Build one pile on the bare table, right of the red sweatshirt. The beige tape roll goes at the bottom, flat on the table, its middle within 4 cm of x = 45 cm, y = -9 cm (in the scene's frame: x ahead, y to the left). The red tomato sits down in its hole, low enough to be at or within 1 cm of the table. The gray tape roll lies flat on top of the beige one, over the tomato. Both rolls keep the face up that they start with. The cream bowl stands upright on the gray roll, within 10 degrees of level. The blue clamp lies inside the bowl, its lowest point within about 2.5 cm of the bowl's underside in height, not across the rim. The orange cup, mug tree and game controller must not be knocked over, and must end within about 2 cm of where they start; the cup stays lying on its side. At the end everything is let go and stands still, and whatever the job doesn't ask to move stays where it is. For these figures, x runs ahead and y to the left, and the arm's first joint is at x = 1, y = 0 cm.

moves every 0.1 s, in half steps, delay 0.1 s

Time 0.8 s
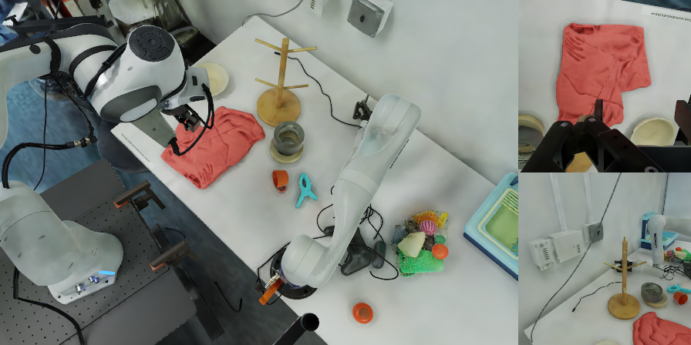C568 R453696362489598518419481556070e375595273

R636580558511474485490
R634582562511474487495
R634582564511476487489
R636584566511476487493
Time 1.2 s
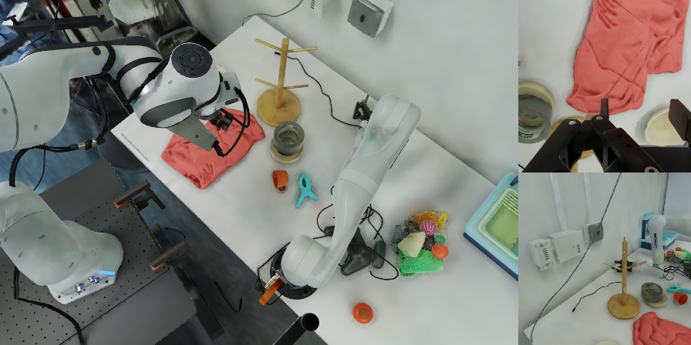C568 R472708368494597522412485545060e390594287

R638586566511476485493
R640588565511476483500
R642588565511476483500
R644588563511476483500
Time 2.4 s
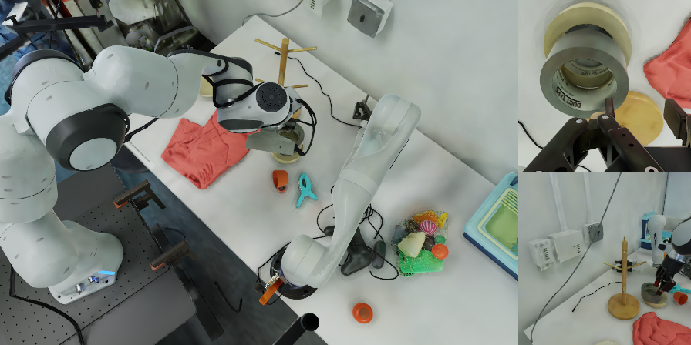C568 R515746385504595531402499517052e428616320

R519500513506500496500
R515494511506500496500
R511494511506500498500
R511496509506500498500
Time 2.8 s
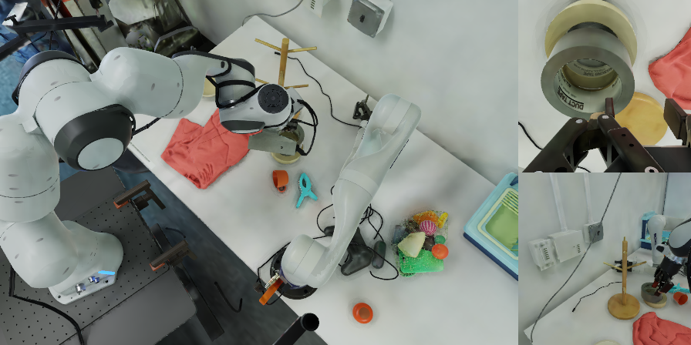C568 R517747386505595531401499517052e430618321

R510496507
R510496507
R510496507
R510496507
R510496507
R510496507
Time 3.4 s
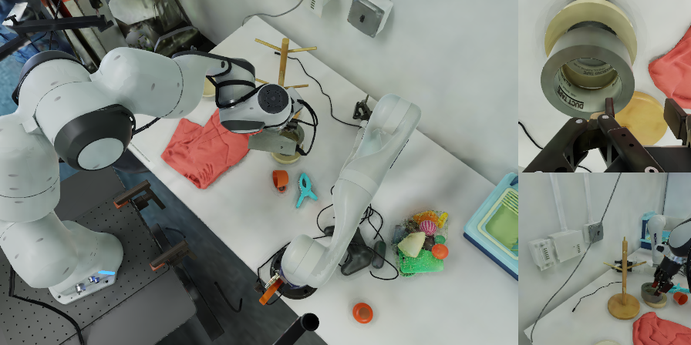C568 R517747386505595532401499517052e430618321

R508498505
R506500504
R502502502
hold
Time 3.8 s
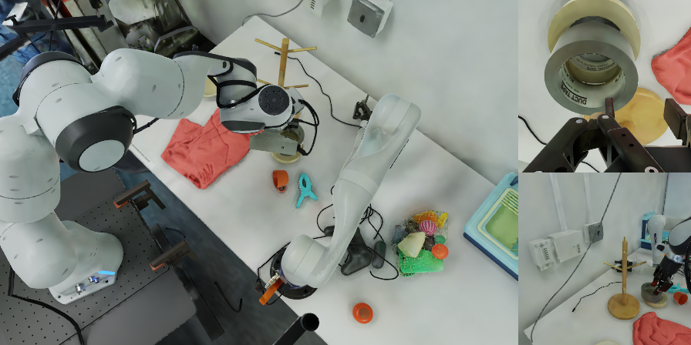C568 R518747386506594534401500517052e430618321

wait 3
R504516500
R506528500
R506538500
R508544500
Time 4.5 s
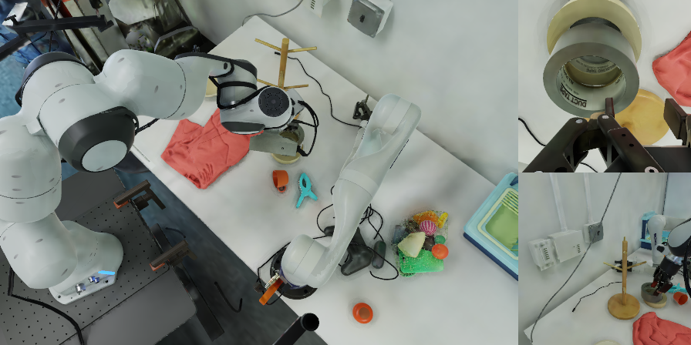C568 R518749386506594534401500517052e431619321

R506546502
R506544502
R504538504
R504534504
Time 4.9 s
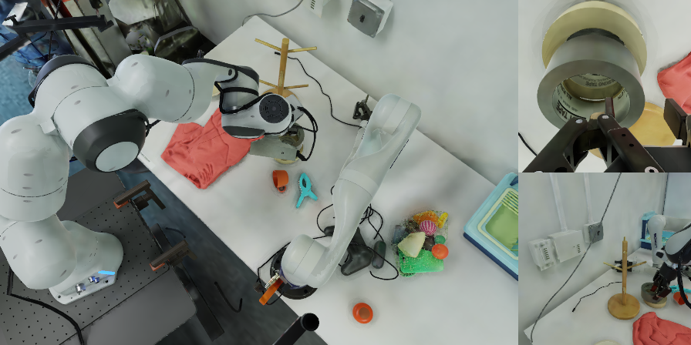C568 R518756386506594534401500517052e434622322

R504520504
R504510504
R504502504
R504498502
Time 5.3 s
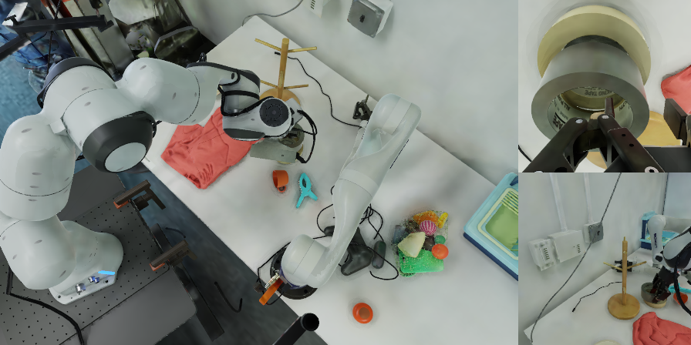C568 R518759386506594533401500517052e436624323

hold
hold
R500500500500498500460
R498500500500498500460
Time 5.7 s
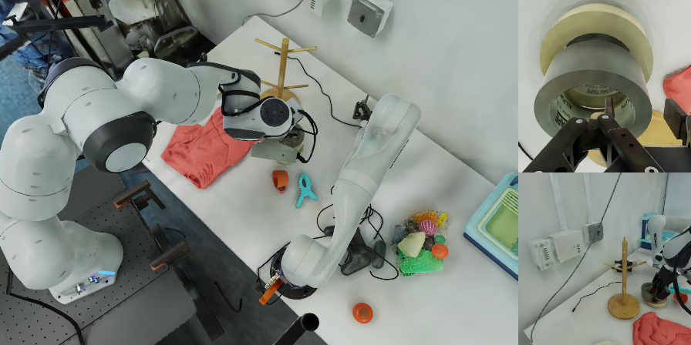C568 R519759386506594534401500517051e436624323

R498500502500500500460
R498500500500500500460
R498500500500500500469
R500500500500500500479
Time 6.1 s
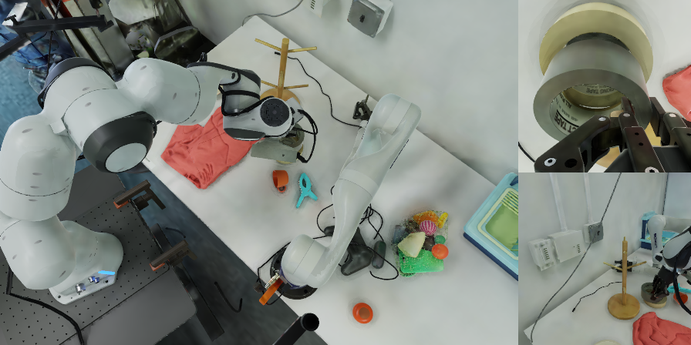C568 R519759386506594534401500517020e436624323

R498500500500500500482
R498500500500500500482
R498500500500500500482
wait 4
R500476498
R500454496496502500490
R498418474494508498490
R495384452490514499490
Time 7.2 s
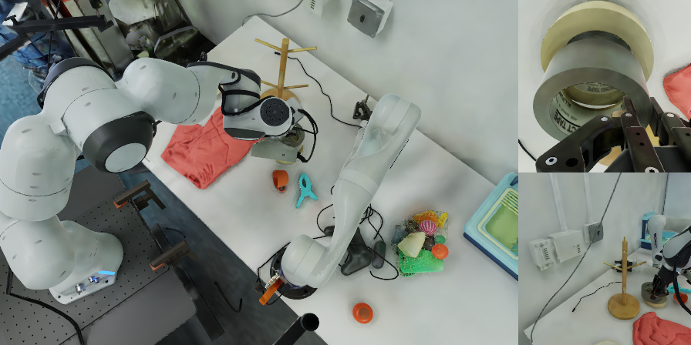C568 R520757387507594534402501517018e434622322

R482388409486528499490
R464404374484540501490
R446434347486546503490
R438454336490548503490
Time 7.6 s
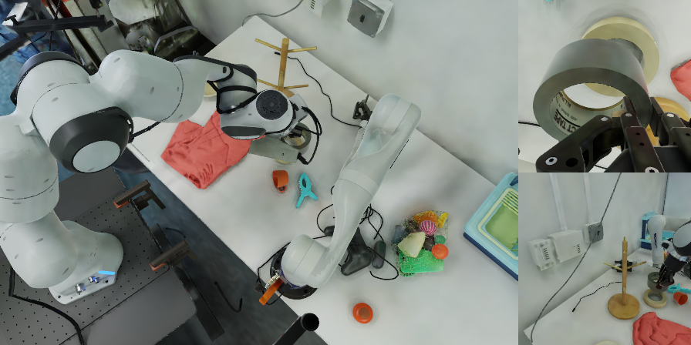C568 R522745377513595529405505530018e429616319

R436466334494546502490
R434470338498544504490
R440474341502538504490
R446478345508534503490
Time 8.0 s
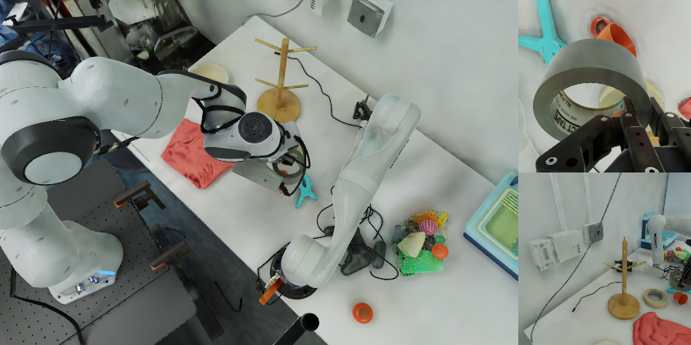C568 R516743350518596522414505551018e422607310

R457488350510526501490
R465496354512518499490
R473516379512510499490
R476534407510506497490
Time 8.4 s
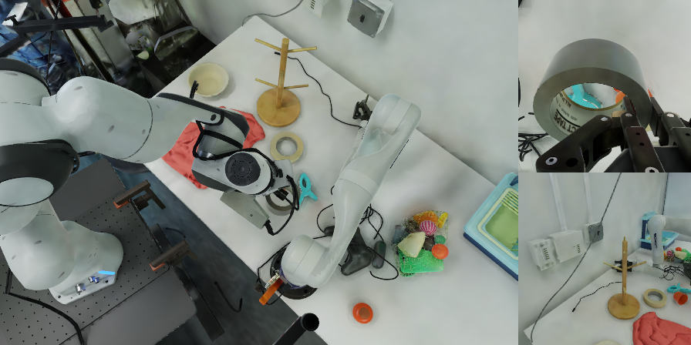C568 R513744330520595523421502561018e420604304

R483546445506504498490
R488558471
R495560490
R502558498
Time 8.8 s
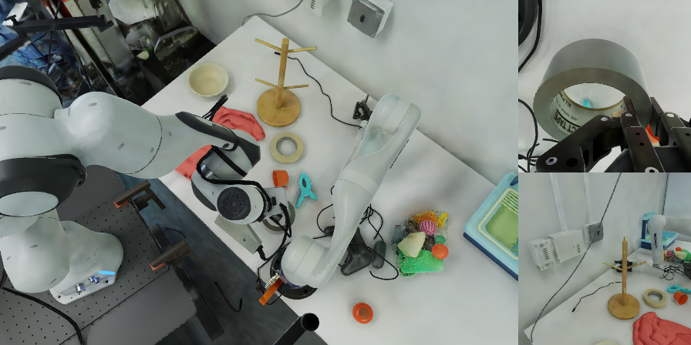C568 R510752320521594526423500563018e423605302

R512550501
R516542501
R518532501
R518526499
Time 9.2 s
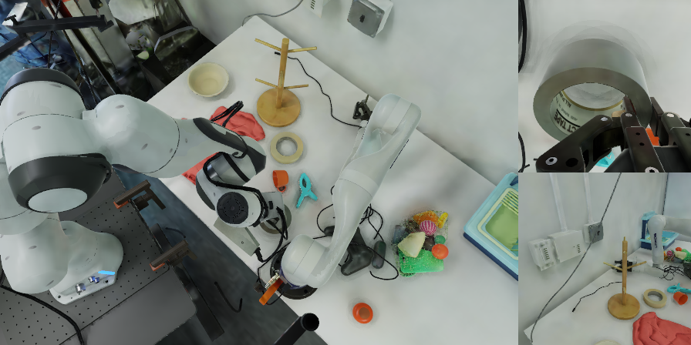C568 R508760320520594526422499563018e429609304

R518520499
R518516499
R516508499
R516500499
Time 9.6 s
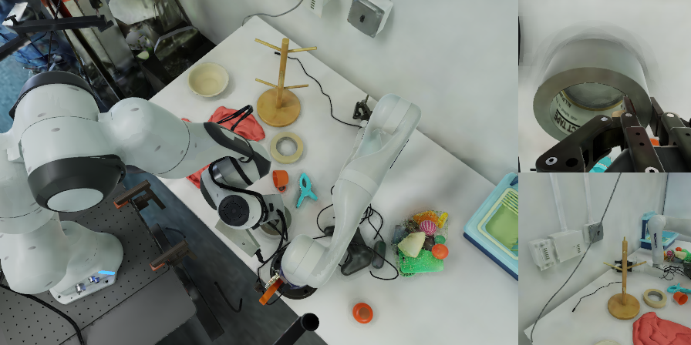C568 R509765320520594526422499563018e433612305

R514494499
R514492499
R514490499
R514490499
R512490499
R512490497
R512492497
R512492497
R512492497
R512490499
R512490499
R510492499
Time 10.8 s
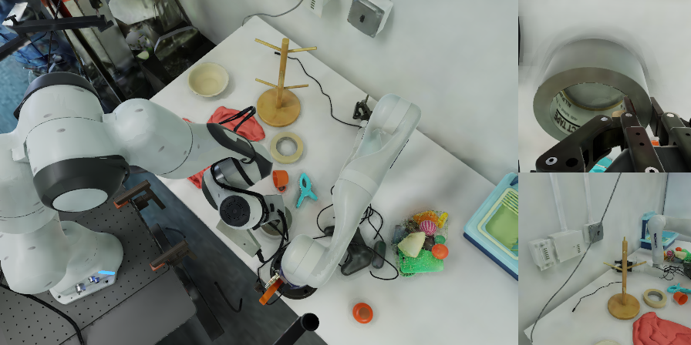C568 R509766320521594526422500563018e434613305

R508492500
R508492498
R508492498
R508494500
R506494500
R506494500
R506494500
R506494498
R506494498
R506494500
R506494500
R506494500
R504496500
R504500500
R504500500502500500528
R504500500500500500528
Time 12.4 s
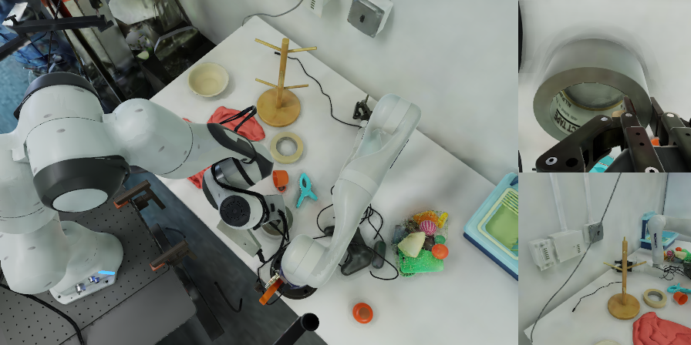C568 R510765320521594526422500563018e434613305

R506498500500500500527
R504498500500500500519
R502500500500500500510
hold
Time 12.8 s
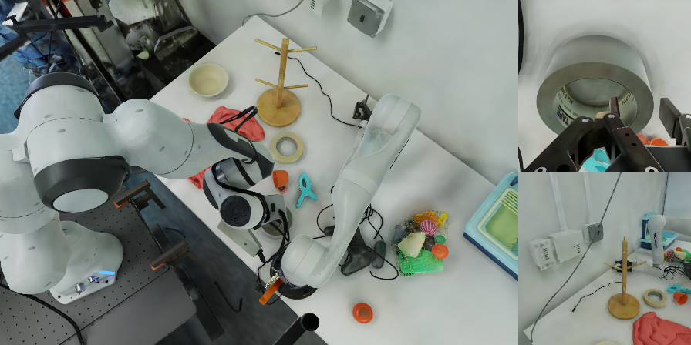C568 R510765320522594526422500563044e434613305

hold
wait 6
R500474498
R500446498
R502410504
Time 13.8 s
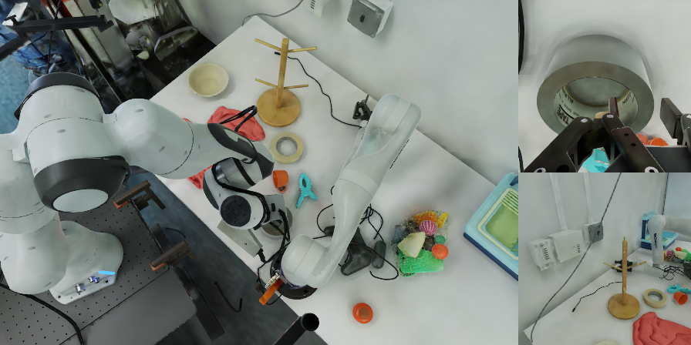C568 R511765320522594526422500563045e433613305

R498380508500504502500
R492378531500510508500
R483390553501516514500
R487424581499524520500
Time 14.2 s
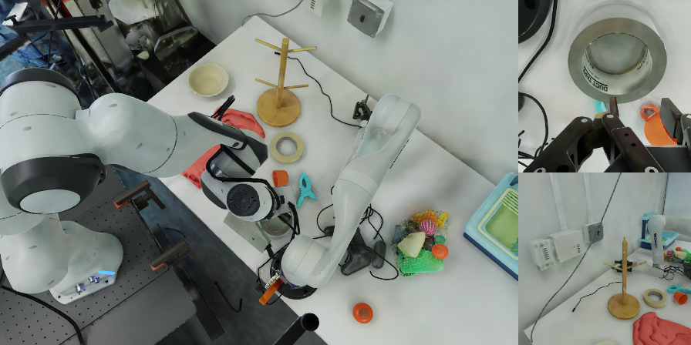C568 R517751321523594523423503564045e427608303

R494454597496530526500
R509484612492536529506
R530500622488542531505
R546518625482544529507
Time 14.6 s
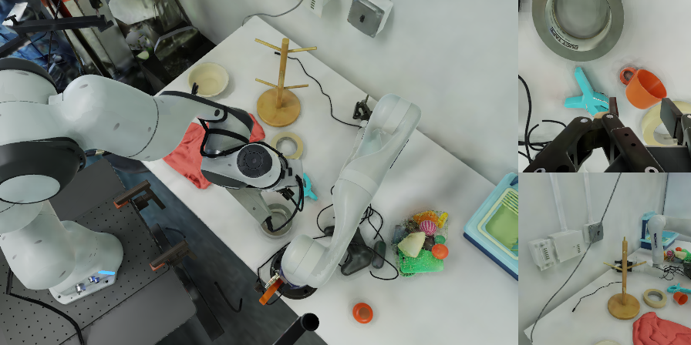C568 R518742337517597520433497574048e422606307

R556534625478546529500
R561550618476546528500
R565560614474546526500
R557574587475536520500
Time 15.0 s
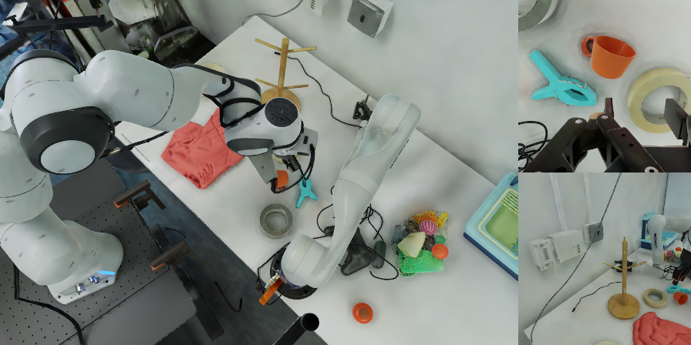C568 R525744358507599512451493587053e427615319

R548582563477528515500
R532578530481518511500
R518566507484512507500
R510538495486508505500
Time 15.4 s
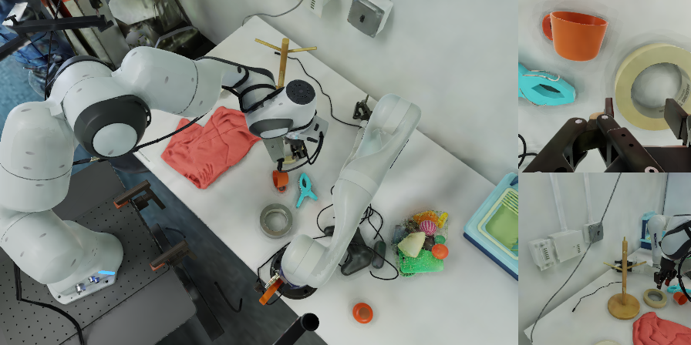C568 R531756369502600505462496592053e434628330

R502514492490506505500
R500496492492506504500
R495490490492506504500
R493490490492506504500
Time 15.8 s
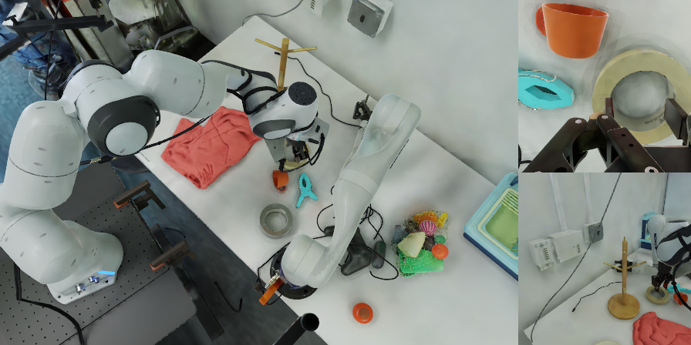C568 R532760369502600503463498593053e436633332

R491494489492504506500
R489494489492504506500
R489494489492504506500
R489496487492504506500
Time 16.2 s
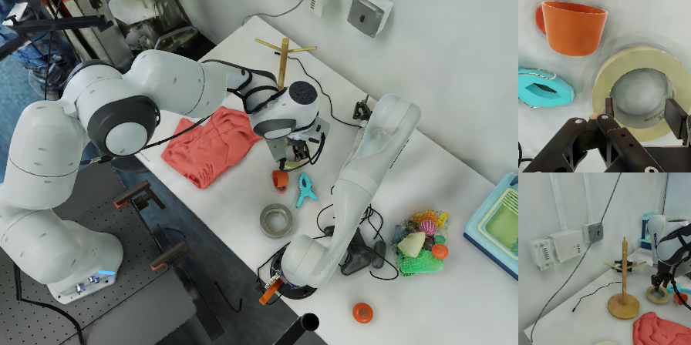C568 R533760370502600503463498593053e436633332

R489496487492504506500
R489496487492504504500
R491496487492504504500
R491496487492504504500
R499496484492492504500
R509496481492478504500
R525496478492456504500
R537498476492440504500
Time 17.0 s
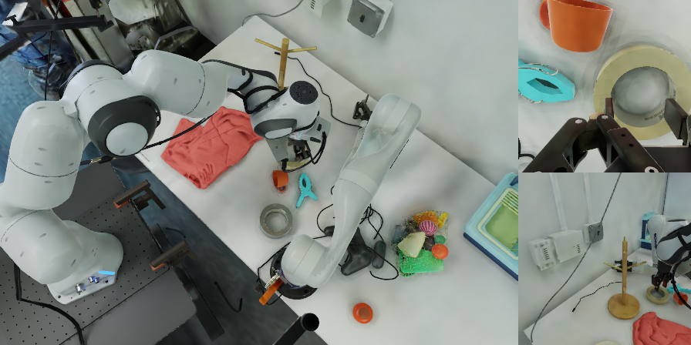C568 R534760369503600503458499591053e437633332

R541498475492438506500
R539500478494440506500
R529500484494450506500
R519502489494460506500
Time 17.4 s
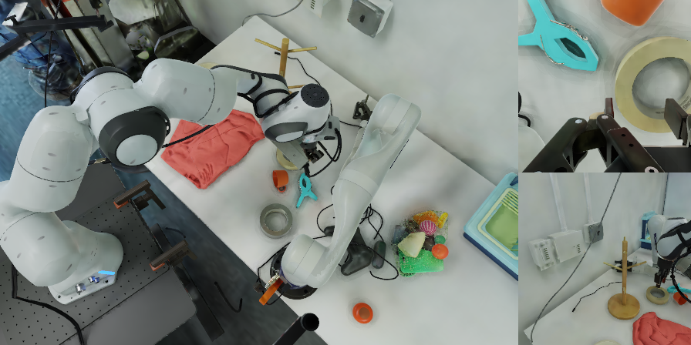C568 R541759366503600502433500574053e441635329

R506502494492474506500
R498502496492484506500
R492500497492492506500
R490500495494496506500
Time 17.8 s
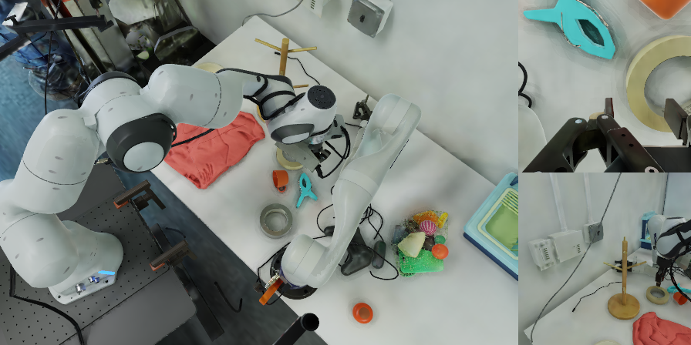C568 R544759366502600503424500565053e443637328

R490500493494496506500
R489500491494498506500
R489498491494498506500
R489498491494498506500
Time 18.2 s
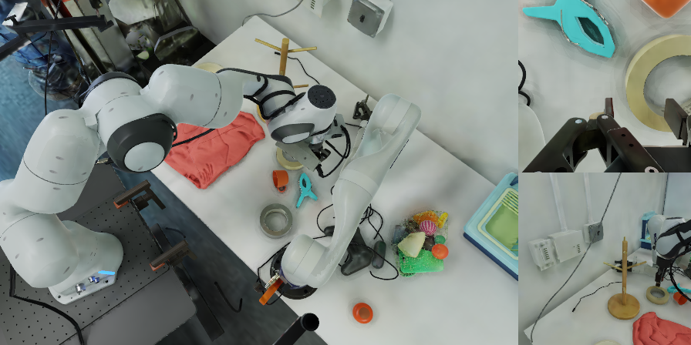C568 R544760366502600503423500564053e443638328

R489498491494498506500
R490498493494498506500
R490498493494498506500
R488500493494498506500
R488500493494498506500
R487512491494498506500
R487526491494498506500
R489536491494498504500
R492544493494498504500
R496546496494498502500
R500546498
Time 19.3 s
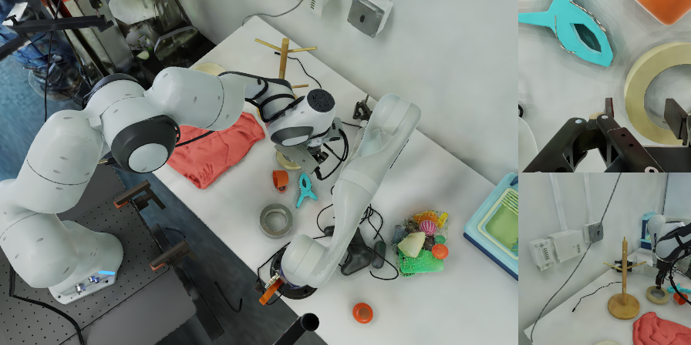C568 R542764366500600502423499564053e444640328

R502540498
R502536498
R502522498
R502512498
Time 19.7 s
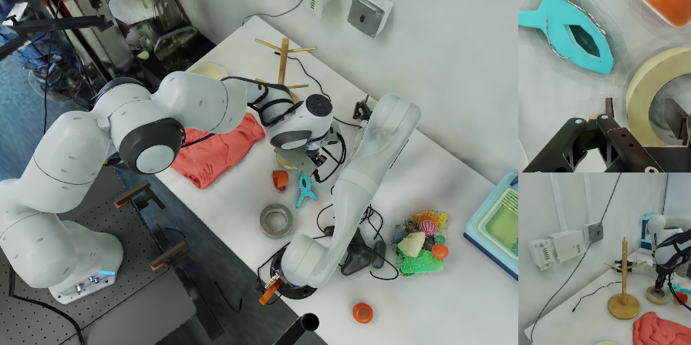C568 R542770365500600501423500564053e446643329

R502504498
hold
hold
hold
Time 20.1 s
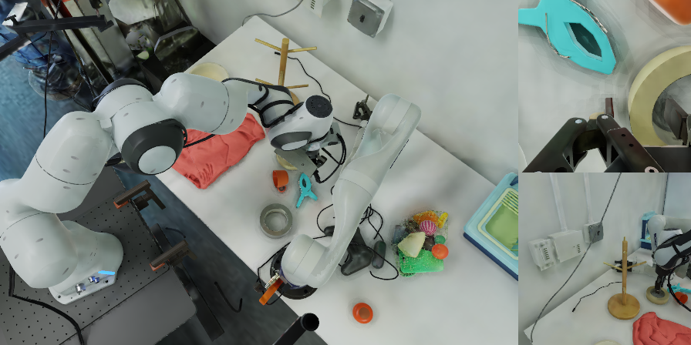C568 R542771366501600501423500564053e446644329

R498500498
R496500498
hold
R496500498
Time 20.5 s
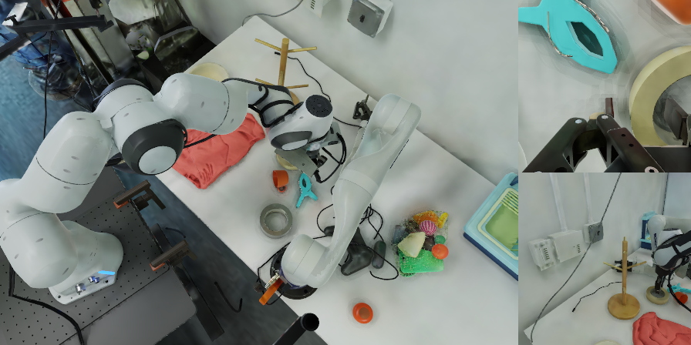C568 R543771366501600500422500563053e446645329

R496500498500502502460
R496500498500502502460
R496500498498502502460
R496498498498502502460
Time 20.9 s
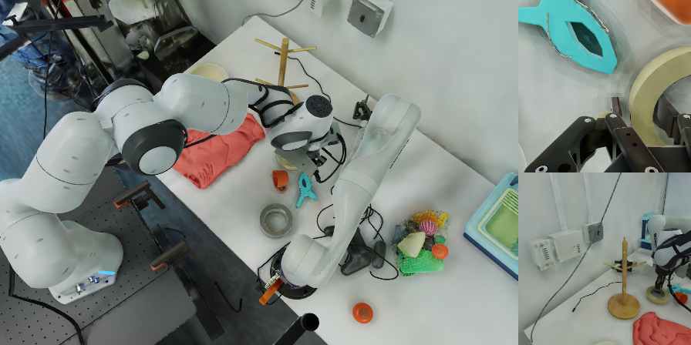C568 R543772365501600500423500563036e446645329

R496498498498502502469
R496498498498502502475
R496498498498502502475
R496498498498502502475
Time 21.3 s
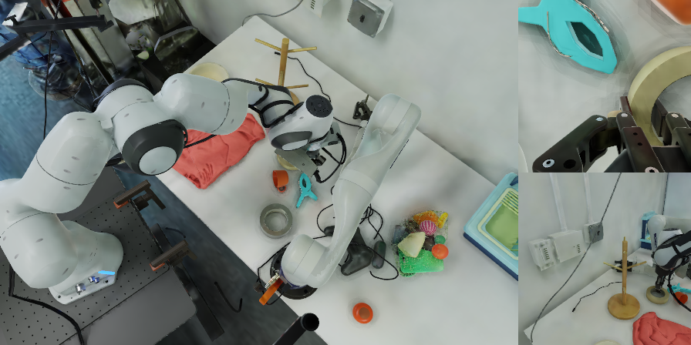C568 R543771366500600500422500563024e446645329

R496498498
hold
hold
hold
R504480508500504500490
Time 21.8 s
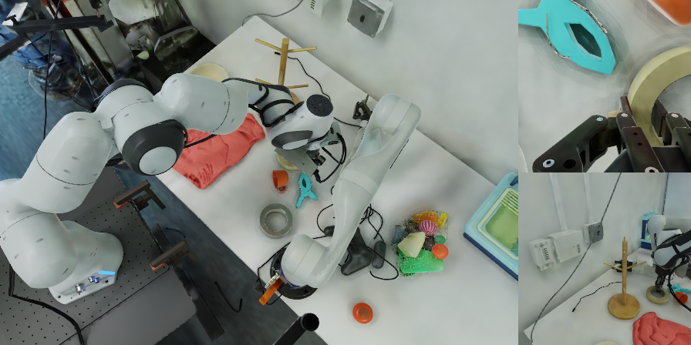C568 R542771365500600500423500564024e446645329

R509458519502506500490
R512420533502512500490
R513388543504518498490
R481370521506532498490
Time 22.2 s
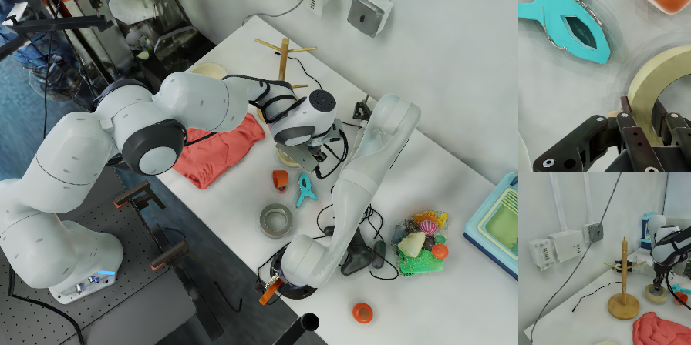C568 R544765369499600501426499568024e445642329

R448364495508544498490
R409388452508542498490
R377414417508538500490
R363442392506526496490
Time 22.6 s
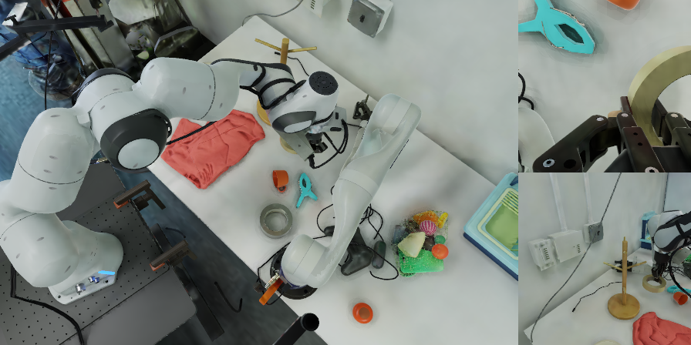C568 R541751369501600502439499579024e440633327

R360460380506518494490
R360472374503510492490
R362476372502504492490
R364480372500500492490
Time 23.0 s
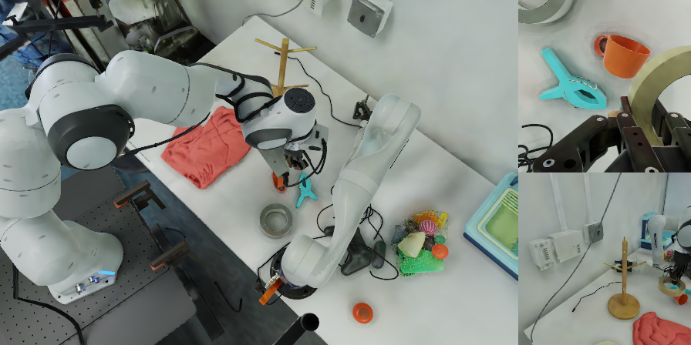C568 R526747352502600501447500585024e430618321

R366482374500500494490
R368488380502500498490
R371494388504502500490
R388514407506504500490
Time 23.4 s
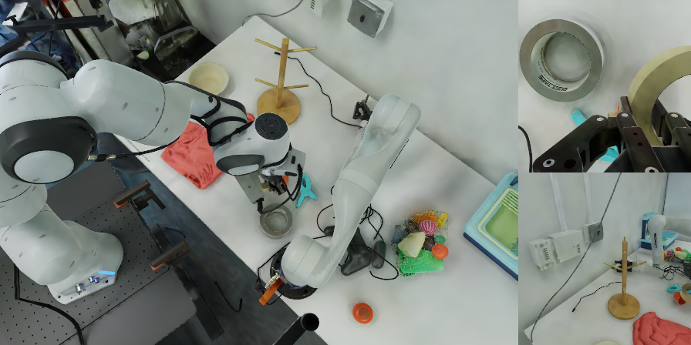C568 R508748331500600497449503586024e421608312

R403530424506502500490
R431546450506500498490
R456556467508500498490
R477558485508498496490
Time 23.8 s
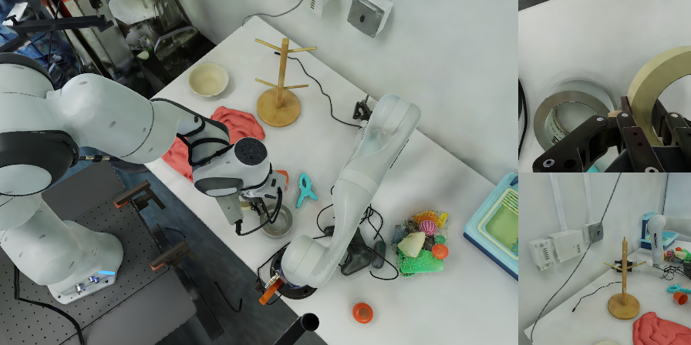C568 R497754322498600497451502587024e419605308

R492560493506498494490
R500554496504498494490
R502548496504498494490
R508538498503498492490
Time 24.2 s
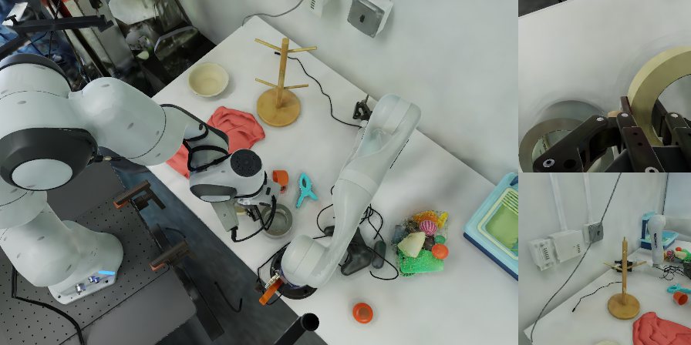C568 R494763320497600498451500587024e424608311

R512532497505498492490
R512524497505498492490
R512520497504498494490
R512510495504500494490
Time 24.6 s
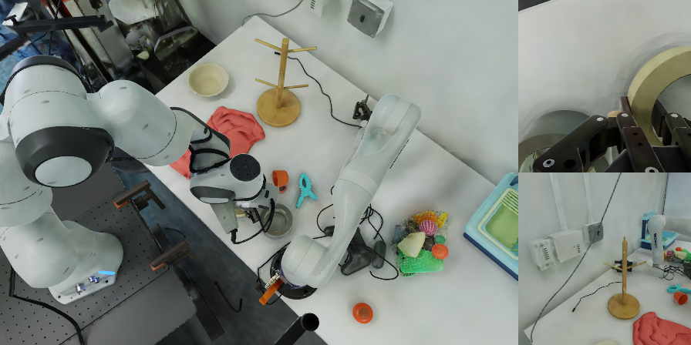C568 R493769321497600498451500587024e427611313

R512504497503500492490
R512498497503500492490
R510496497503498492490
R510494495503498492490
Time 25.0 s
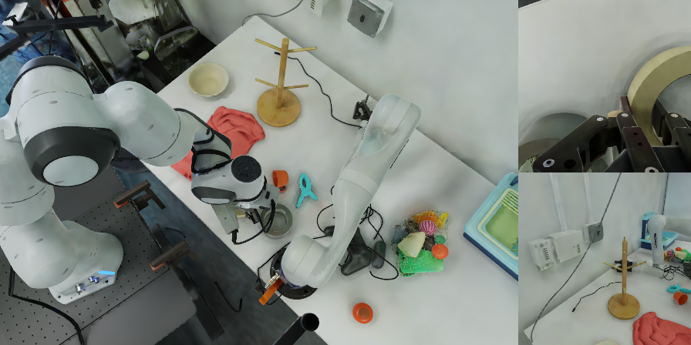C568 R494770321497600498451500587024e429613314

R510494495503498492490
R510494495503498492490
R508494496504500494490
R508494496504500494490
R506496494502500494490
R504496496502498494490
R504496496
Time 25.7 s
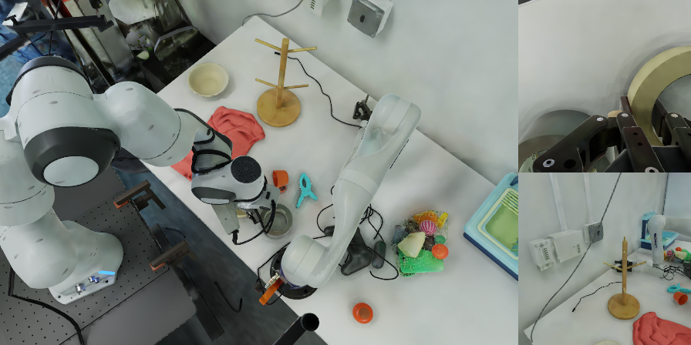C568 R495770321498600499451500587024e429613314

R502496496
R502496496
R502496496
R500496496
R498498496
